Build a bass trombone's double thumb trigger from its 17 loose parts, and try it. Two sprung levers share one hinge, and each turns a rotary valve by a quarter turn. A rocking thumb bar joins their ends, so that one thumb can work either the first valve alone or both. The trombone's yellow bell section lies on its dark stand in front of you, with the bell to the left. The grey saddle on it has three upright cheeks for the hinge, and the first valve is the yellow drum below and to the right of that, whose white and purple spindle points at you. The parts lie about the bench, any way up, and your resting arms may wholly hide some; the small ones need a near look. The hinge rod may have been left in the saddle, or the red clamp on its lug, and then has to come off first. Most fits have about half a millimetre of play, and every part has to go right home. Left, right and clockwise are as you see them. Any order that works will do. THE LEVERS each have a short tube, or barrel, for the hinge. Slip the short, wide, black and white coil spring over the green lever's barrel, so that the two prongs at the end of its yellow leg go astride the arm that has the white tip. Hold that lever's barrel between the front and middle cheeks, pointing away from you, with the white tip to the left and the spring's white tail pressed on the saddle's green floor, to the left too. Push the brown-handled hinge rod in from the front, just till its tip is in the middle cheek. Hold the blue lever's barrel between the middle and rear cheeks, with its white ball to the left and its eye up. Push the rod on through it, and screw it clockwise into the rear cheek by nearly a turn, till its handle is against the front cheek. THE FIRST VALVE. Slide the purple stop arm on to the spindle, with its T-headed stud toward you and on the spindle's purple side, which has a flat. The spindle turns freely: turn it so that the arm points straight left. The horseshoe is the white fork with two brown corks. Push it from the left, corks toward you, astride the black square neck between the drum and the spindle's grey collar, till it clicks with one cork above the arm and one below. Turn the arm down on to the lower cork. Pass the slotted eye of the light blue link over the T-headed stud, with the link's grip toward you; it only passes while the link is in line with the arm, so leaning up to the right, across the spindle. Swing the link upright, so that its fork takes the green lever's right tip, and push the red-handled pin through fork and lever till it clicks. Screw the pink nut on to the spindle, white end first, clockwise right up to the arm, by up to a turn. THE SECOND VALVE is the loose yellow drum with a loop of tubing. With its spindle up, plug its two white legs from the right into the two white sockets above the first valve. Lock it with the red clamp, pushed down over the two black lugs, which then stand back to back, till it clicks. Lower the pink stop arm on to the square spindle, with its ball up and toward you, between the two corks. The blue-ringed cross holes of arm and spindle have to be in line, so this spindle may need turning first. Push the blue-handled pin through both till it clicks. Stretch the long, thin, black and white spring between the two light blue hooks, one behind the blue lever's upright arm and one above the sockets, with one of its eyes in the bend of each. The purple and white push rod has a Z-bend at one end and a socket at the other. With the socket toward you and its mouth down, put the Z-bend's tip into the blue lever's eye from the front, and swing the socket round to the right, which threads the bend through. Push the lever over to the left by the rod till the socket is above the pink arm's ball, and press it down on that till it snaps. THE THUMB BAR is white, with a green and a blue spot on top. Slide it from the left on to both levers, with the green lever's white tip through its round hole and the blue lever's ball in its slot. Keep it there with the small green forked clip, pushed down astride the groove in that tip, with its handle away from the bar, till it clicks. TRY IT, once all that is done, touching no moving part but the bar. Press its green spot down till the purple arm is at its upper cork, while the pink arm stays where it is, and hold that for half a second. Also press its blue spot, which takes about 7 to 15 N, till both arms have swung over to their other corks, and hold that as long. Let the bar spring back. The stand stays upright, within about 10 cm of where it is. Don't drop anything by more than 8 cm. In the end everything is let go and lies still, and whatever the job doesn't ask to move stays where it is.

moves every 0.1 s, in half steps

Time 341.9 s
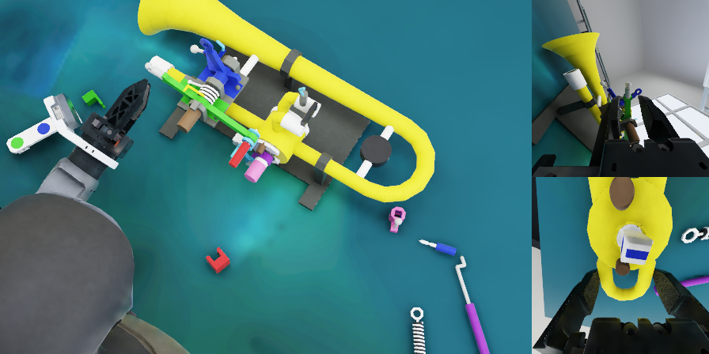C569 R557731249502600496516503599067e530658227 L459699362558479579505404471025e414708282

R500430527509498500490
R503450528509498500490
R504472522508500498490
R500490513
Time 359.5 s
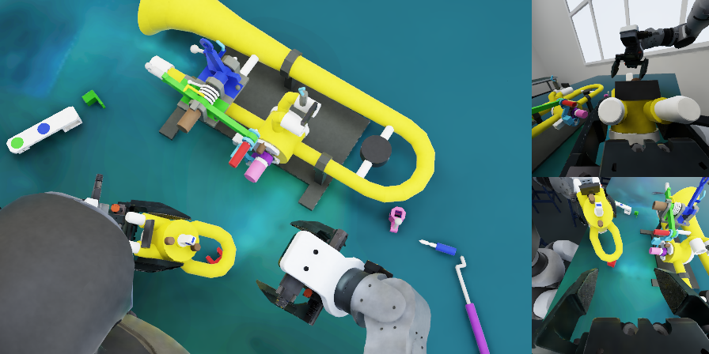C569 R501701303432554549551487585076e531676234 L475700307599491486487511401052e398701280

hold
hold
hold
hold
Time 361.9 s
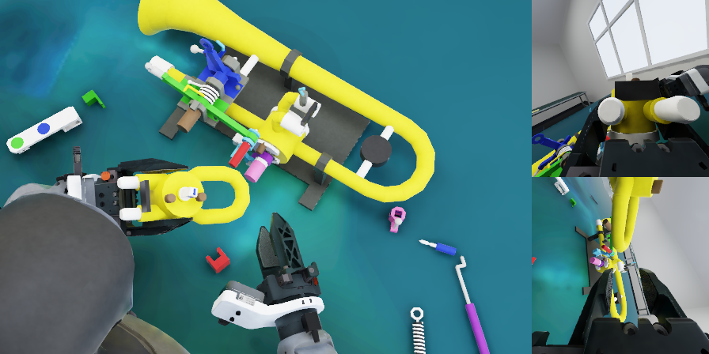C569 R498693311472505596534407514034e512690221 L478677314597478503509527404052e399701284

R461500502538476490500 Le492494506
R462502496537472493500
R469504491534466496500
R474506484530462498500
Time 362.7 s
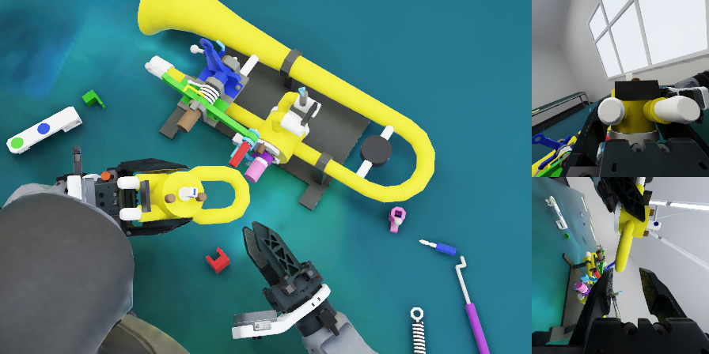C569 R493692308439470573531406488034e520694234 L478677314597477503509527404052e398701284

R476504487521462516500
R470504493517468521500
R473506496511478517500
R477506498506484513500
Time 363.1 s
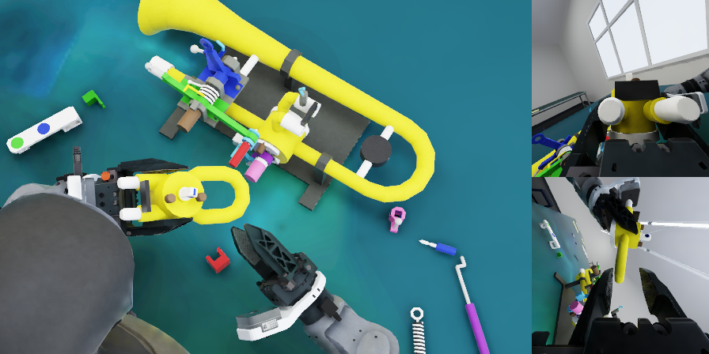C569 R490692308432456559542411483034e520697244 L478677314597477503509527404052e398700285

R479502499505488511500
R479498502506488513500 Le493492508
R479498502506488513500 Le493492508
R479498502505488511500
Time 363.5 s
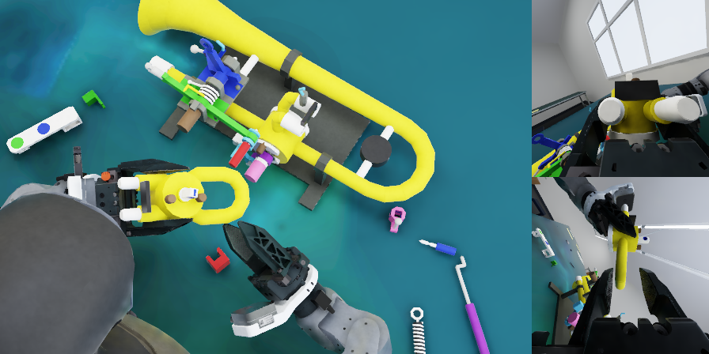C569 R488691309433449554550415482034e519699247 L478677314597478503509527404052e397700285

R480498501505490511500
R484500499504492507500
R486500498502494504500
R489500496
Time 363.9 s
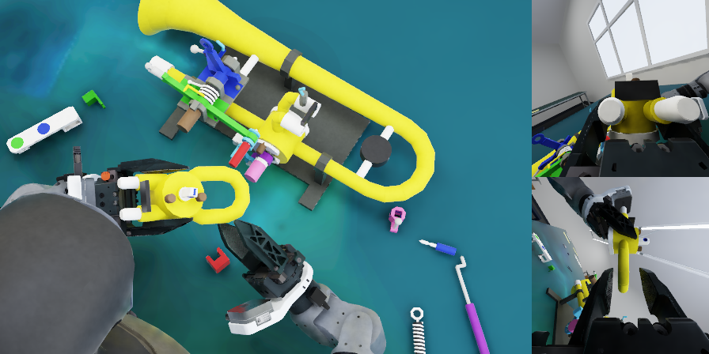C569 R487691309434446552553417482034e518700249 L478677314597477503509527404052e397700285

R490498498
R490498498
R490500498
R492500497
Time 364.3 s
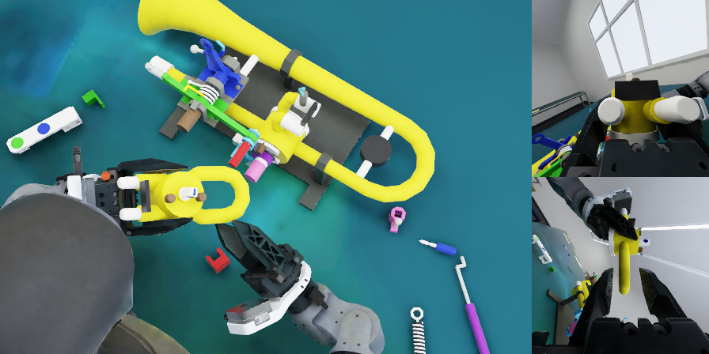C569 R486691309433446551554417482034e518700250 L478677314597477503509527404052e397700285

R495500498
hold
hold
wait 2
R487488511500500500495
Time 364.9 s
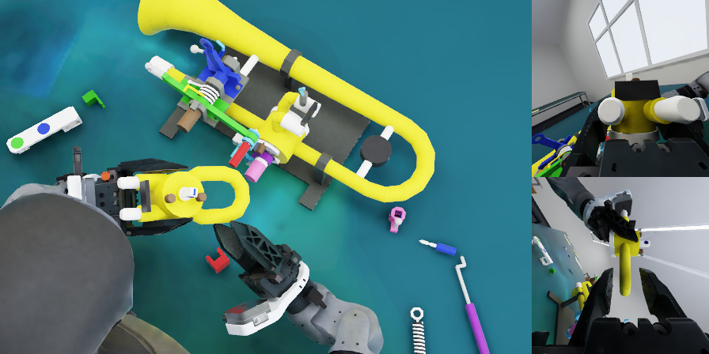C569 R485691309432446550553417483033e517700250 L478677314597477503509527404052e397700285

R474478520501500502495
R473470522
R477472521
R488482513
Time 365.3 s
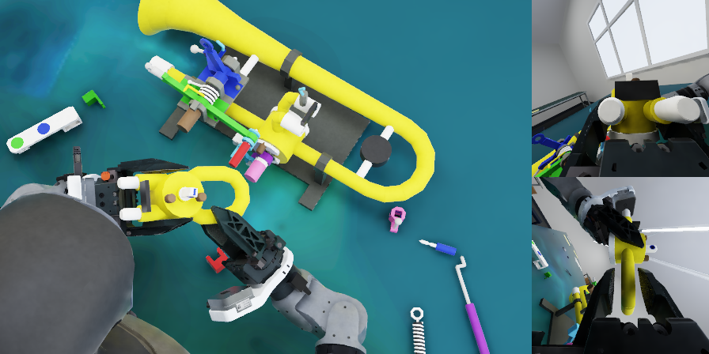C569 R481687312432445550554417482030e516701251 L478677314597477503509527404052e397700285

R496490506
R501496502501500502470
R503496501501500502470
R500498500500500500485
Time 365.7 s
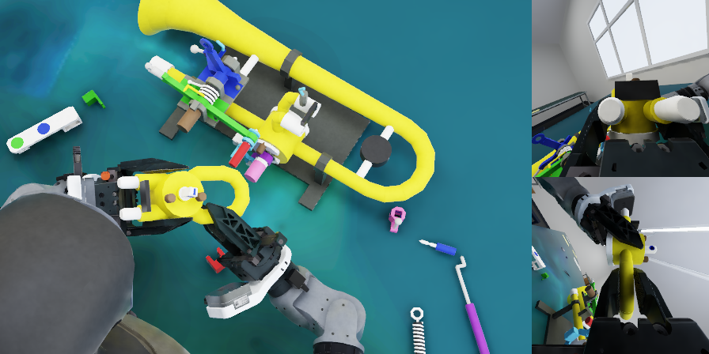C569 R480687313433445549554418482017e515701252 L478677314597477503509527404052e397700285

R500498500500500500484
R500498500500500500484
hold
hold
hold
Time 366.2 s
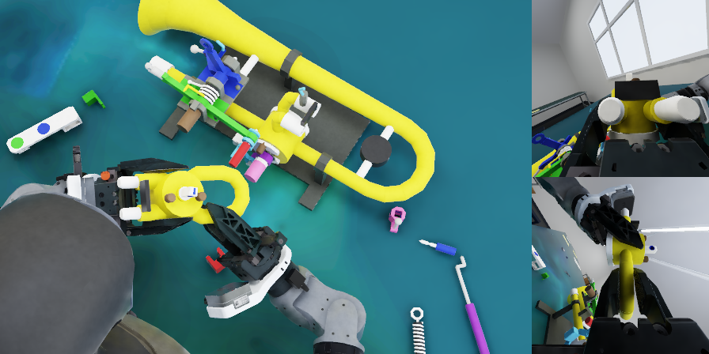C569 R480686313433445549554418482017e515701252 L478677314597477503509527404052e397700285

hold
L500500500500500500514
L500500500500500500510
L500502500500500500506
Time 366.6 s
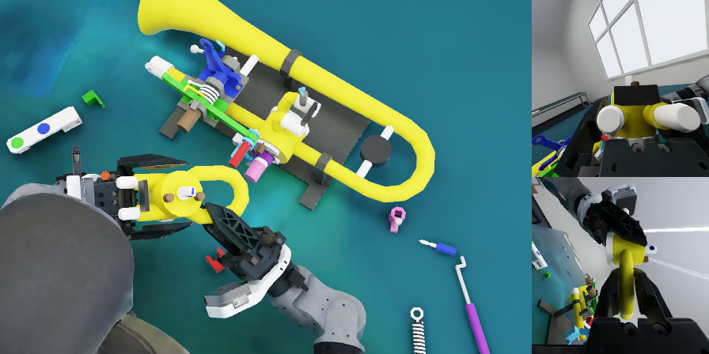C569 R480687313432446550553417482017e515701252 L478676314597477503509527404061e397700285

R504498498
R504498498
L501504502
hold
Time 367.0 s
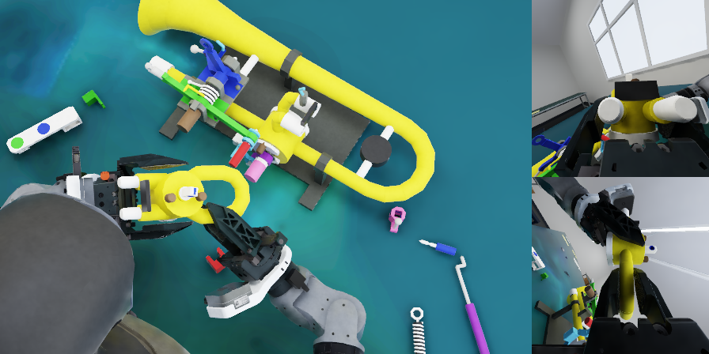C569 R480686313433445549554418482017e515701252 L478676314597476503509527404061e397700285

hold
hold
hold
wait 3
L482504500
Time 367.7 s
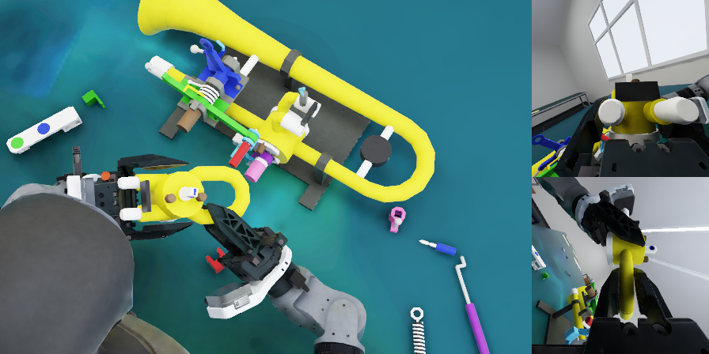C569 R480687313433445549554418482017e516701251 L478677314597477503509526404061e397699285

L464508500
R530492505496506496490 L457506499
R558486509491512491490 L462500499
R580478512488518490490 L466500499
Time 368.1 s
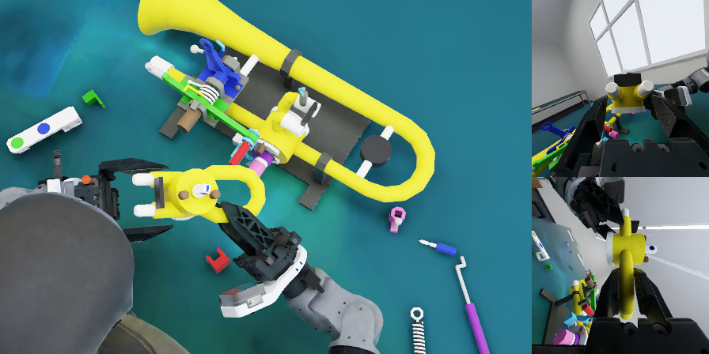C569 R486686314432451554548414483017e519699250 L472679313597478504509526404061e393697281

R558478509494514496490 L476498501
R559484511494516496490 L475500499
R570486514490518494490 L470502499
R585488518487524488490 L466504499
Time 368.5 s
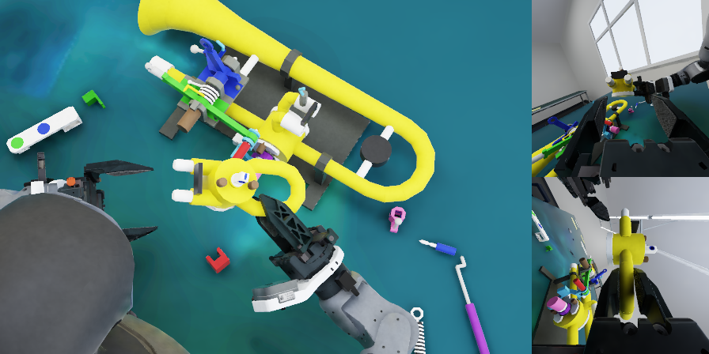C569 R497685315434460564541410485017e524694248 L467680313597477503509526404061e392695278

R558486513493516495490 L476498501
R559490515495518494490 L487496500
R570498519492522488490 L496496500
R578498521491524487490 L497498499
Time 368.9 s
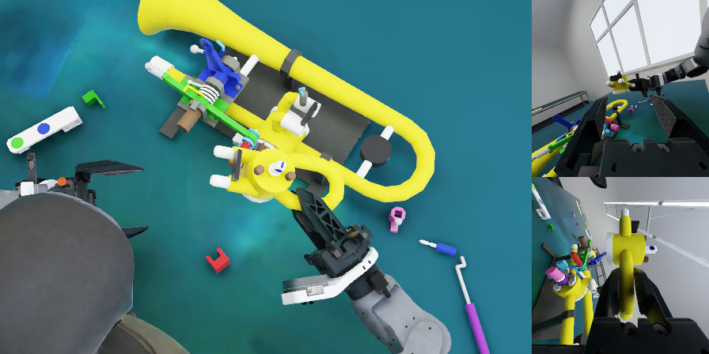C569 R508686318439469573533406487017e528689247 L465680313597477503510527404061e391695277

R579502523491526487490
R584508525488528486490
R573508521491526487490
R573514521491528487490
